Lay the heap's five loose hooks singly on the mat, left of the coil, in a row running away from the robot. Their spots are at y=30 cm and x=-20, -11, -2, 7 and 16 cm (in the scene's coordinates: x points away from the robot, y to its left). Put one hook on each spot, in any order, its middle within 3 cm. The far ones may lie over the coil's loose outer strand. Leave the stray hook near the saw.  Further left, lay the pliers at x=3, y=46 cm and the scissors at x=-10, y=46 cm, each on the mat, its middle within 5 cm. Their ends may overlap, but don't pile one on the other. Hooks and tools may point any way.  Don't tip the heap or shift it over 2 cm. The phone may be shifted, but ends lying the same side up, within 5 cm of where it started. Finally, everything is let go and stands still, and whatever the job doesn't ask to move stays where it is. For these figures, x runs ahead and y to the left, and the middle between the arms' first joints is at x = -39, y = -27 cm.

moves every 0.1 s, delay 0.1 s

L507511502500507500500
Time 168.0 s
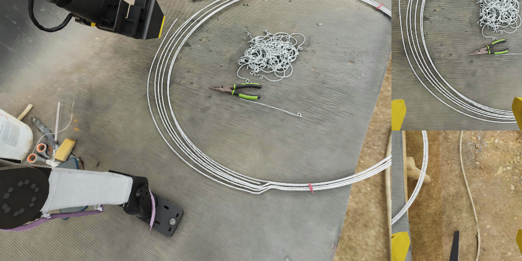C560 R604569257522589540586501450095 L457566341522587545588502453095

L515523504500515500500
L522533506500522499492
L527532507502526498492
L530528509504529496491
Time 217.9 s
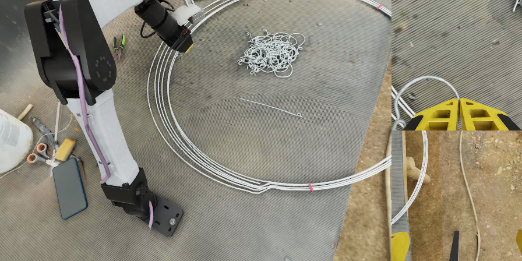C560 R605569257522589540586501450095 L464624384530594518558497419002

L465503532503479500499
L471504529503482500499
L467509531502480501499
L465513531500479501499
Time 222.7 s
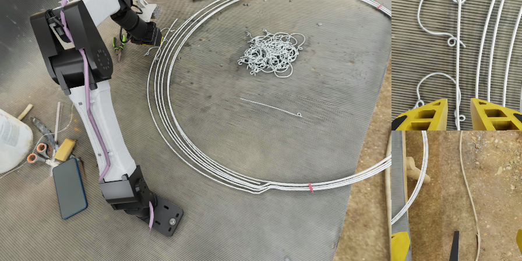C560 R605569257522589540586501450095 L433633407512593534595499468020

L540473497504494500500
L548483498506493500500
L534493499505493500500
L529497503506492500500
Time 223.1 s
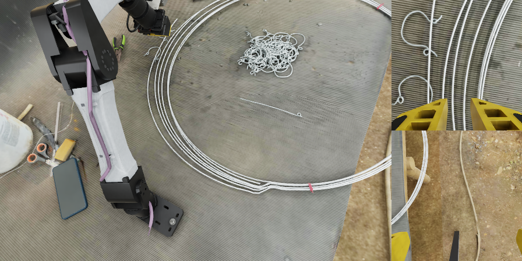C560 R605569257522589540586501450095 L446625405511593536596500471020

L530497506507491500500
L535495507508490500500
L529492508509492500500
L534491508509492500505
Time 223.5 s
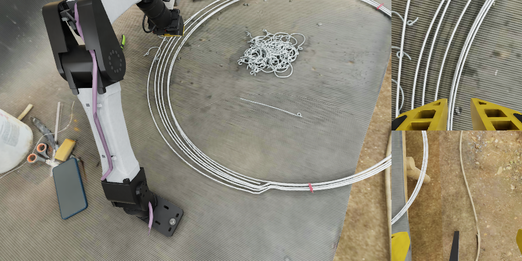C560 R605569257522589540586501450095 L456627405509592538597500477020

L534491507509491500505
L537492508510490500500
L528493508509491500500
L531494508509492500500
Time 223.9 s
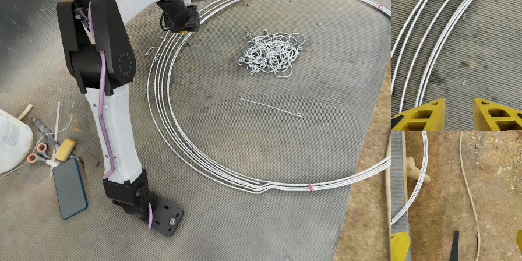C560 R605569257522589540586501450095 L468626404507590543598501482025

L532495508509491500500
L537496509509490500500
L529497511508491500500
L533500511508491499500
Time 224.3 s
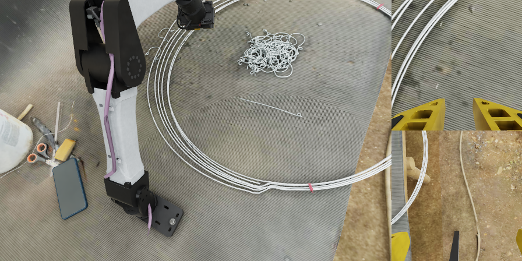C560 R605569257522589540586501450095 L479623404505588548599501488025

L534507510507490500500
L538510510507489501500
L528510510506491501500
L531511506506491501505
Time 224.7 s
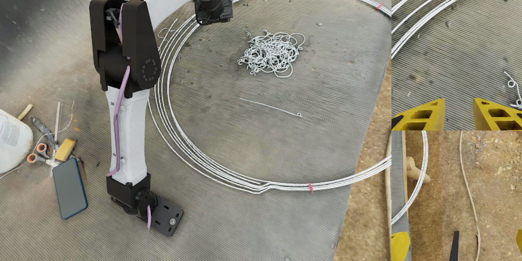C560 R605569257522589540586501450095 L491622405503585553600500494025

L531513505506490501505
L529513507506490501500
L526519506505491502500
L523523503503493503500
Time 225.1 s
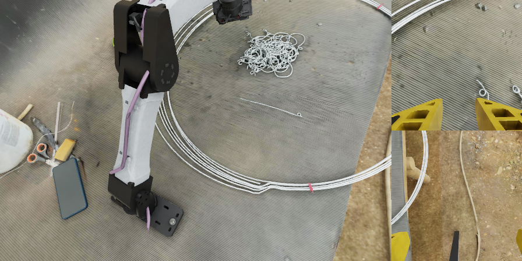C560 R605569257522589540586501450095 L503623405501582558600499500029

L513520504503494503500
L509521504502495503500
L506521504502496503500
L508521505502497502500
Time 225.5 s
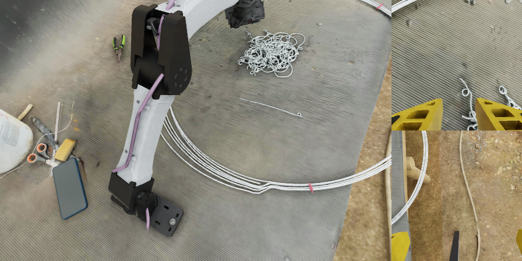C560 R605569257522589540586501450095 L509627405499581558600499503029

L505519505502497502500
L506518505502498502500
L506516505503498502500
L506516506503498502500
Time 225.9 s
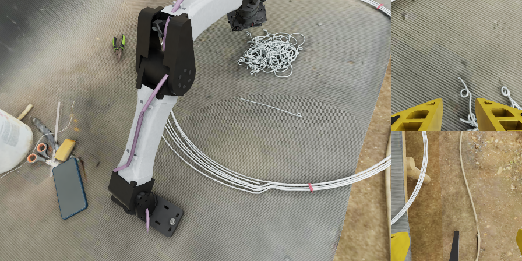C560 R605569257522589540586501450095 L509630405497582558600500504029

L506517506503499502500
L507519506503499502500
L506517506503499501500
L505514506503499501500
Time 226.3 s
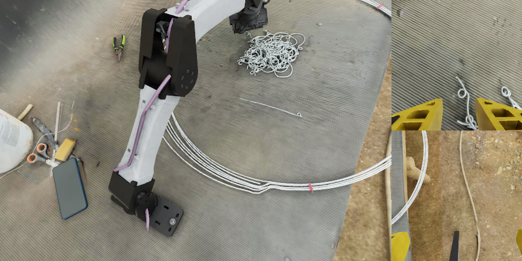C560 R605569257522589540586501450095 L510632405497582558600500504029

L504512506503499501500
L503512506503499502500
L503512505503499502500
L503512505502499502500
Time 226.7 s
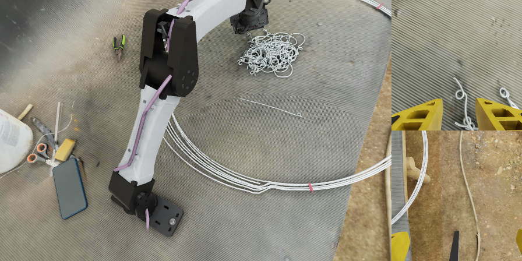C560 R605569257522589540586501450095 L511633405497581558600500504029

L503512505502499502500
L502512505502499502500
L502512504502499502500
L502512504502499502500
L502512504502499502500
L502512504502499502500
L502512504502499502500
L502512504502499502500
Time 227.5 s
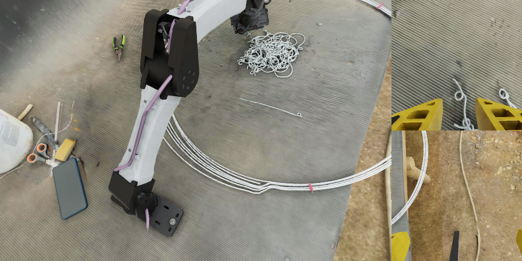C560 R605569257522589540586501450095 L511633405497581558600500505029

L501510503
L501506503
L500501502
L500499502
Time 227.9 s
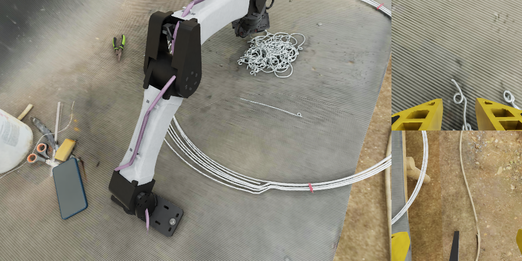C560 R605569257522589540586501450095 L511636406496581559600502505029

hold
hold
hold
L500507499
L500514498
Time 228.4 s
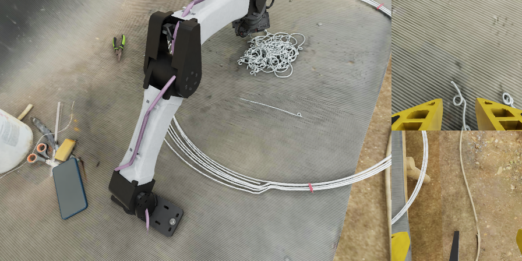C560 R605569257522589540586501450095 L512636406496580560600501505029

L500520496500499500500
L500523495
L501519497
L501516499
